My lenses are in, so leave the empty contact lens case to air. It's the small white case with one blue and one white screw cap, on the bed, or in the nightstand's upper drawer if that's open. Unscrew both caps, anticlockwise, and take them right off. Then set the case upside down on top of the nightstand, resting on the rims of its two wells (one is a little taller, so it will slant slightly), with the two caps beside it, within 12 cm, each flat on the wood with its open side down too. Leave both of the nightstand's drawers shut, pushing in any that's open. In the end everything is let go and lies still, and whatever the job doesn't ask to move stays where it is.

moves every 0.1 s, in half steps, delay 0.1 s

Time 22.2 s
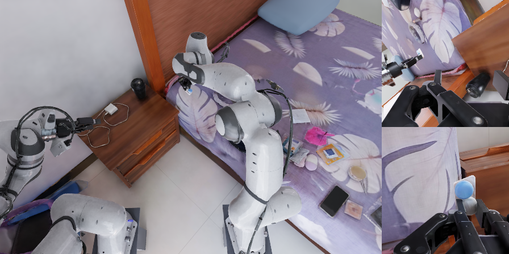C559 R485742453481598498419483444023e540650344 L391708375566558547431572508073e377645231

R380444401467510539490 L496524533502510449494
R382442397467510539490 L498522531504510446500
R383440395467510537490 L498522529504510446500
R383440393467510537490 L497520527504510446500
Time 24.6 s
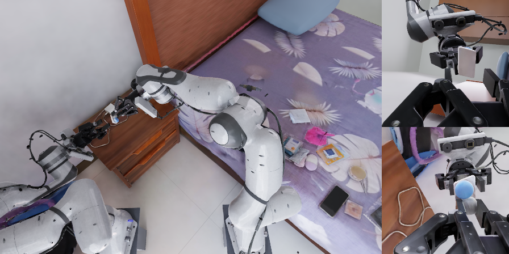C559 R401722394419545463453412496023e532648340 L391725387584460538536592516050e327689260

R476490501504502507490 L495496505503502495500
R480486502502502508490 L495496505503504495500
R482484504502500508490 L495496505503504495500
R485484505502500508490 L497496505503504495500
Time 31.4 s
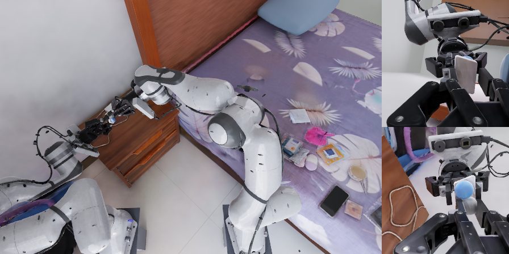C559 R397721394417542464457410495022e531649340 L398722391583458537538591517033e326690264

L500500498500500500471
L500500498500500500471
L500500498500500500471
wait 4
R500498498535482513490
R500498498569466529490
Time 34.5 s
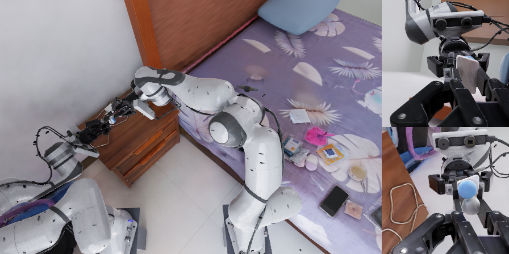C559 R397722394417542464458410492026e531650341 L398723391583459538538591516029e326690263

R502490500489504494478 L500492498
R502490498491502496478 L500492498
R502490498491502498478 L500492498
R502490498493502497490 L500492498
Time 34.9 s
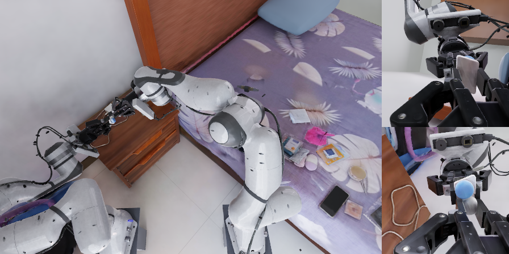C559 R397722394417542464456410495022e531650341 L398723391583459538538591516029e326690264

R502490498493502497490 L500492498
R502490498493502497490 L500492498
R502490498493502497490 L500492498
R502488498529484513490 L500492498
R502488498567464529490 L500492498
R502490498598448544490 L500492498
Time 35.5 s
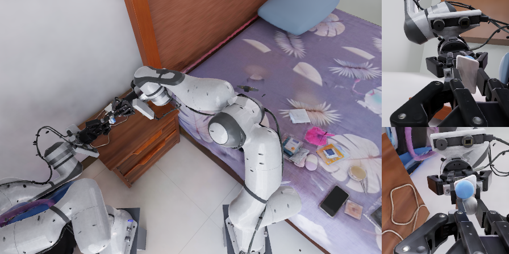C559 R397722395417543465459410489022e531650341 L398723391583459537537591517029e326690264

R501492496614438551490 L500496498
R506492499585454538490 L499498496
R511492502551470522490 L500498498
R515492503525484511490
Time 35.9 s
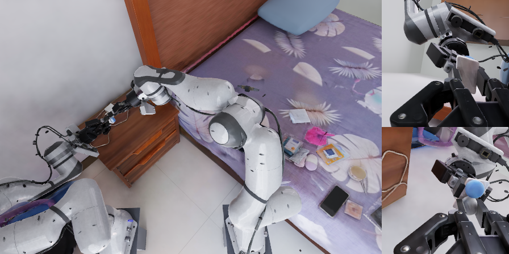C559 R397720395417543465484421441022e531649341 L398722391583459537538591517029e326690264

R519490504513492505490
R522490506509494504490
R519490504507496503490
R517492503507496503490
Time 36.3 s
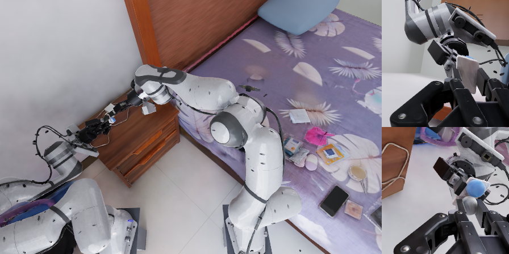C559 R398720395417542464489424436022e532649341 L398722391583459537538591517029e326690264

R515494501504496501490
R512496500504496501490
R512496500504496501490
R512496500504496501490
R512496500504496501490
R512496500504496501490
R512496500504496501490
R510496500
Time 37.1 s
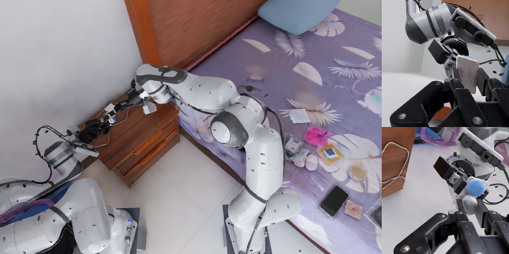C559 R399719396417542464489424435022e533649341 L398722391583459537538591517029e326690264

R508498498
R503498493
R500498488 L496504501
R497498486 L496504501
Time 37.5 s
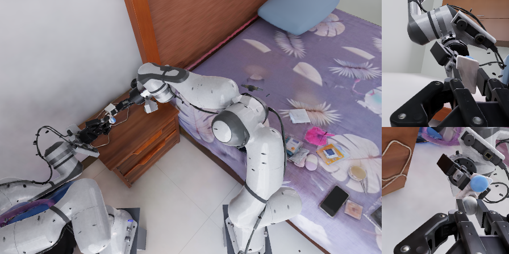C559 R400719397417542465490425434022e534649341 L398722391583458537539591516029e326690264

R497500486 L496502501
R527486501
R556472513
R576486532502502487490
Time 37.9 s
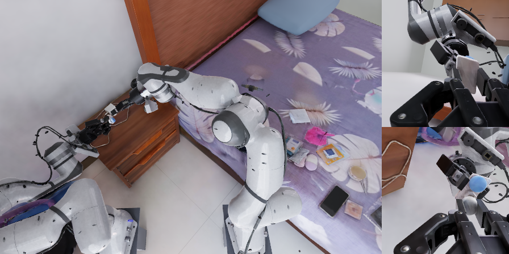C559 R401718397417542464490425434022e534648341 L398722391583458537539591517029e326690263

R586506544504508477490
R572540545505514462490
R553562538503518455490
R538576535502522451490
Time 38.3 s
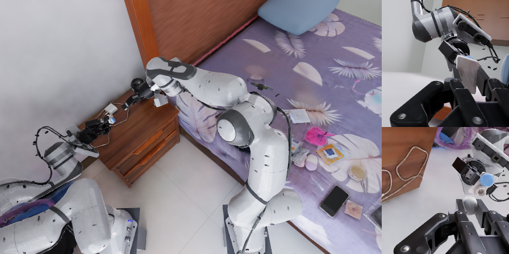C559 R415721406422554469478429433022e537646340 L398722391583458537539591517029e326690263

R527582542504526448490
R522584547506526448490
R520582551508528449490
R520578557508528449490
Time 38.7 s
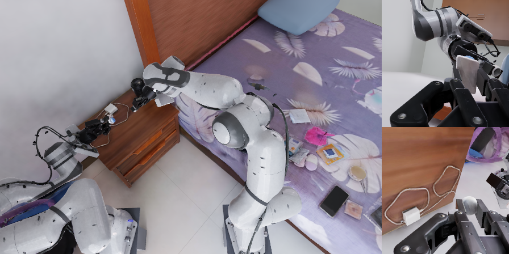C559 R421733411434571476457438434022e534646338 L398722391583458537539591517029e326690263

R516578562509528451490
R515580564509528451490
R509586567509528453490
R505592568507526454490
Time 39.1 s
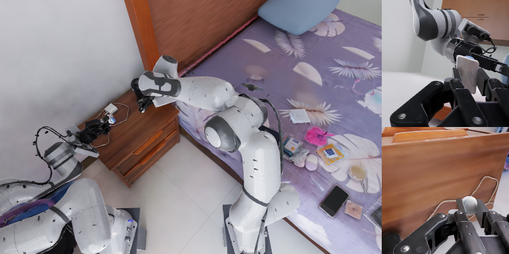C559 R430745419456589487434458438022e528649338 L398722391583458537539591517029e326690263

R503594569507526456490
R505594566507526454490
R507592564507524454490
R503588558506522456490
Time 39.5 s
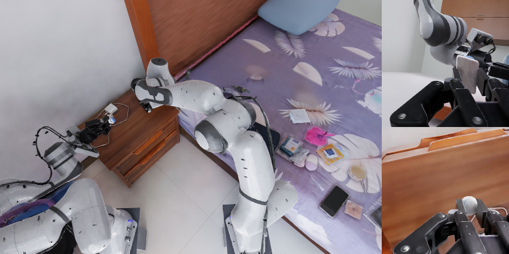C559 R435756427474596494421475444022e521655340 L398722391583458537538591517029e326690263

R499584555506522458490
R493582548506518466490
R488582541507514472490
R482578530504510481490
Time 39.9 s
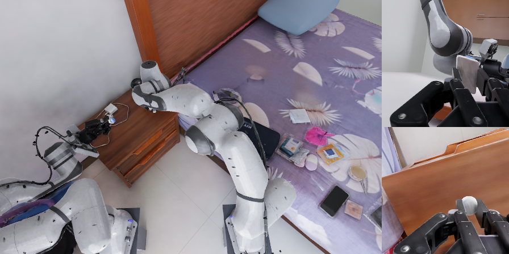C559 R440767433493600498413493452022e514665343 L398722391583458537538591517029e326690263

R478574521504508487490
R474564513502506491490
R475558507503504495490
R474550503503504495490
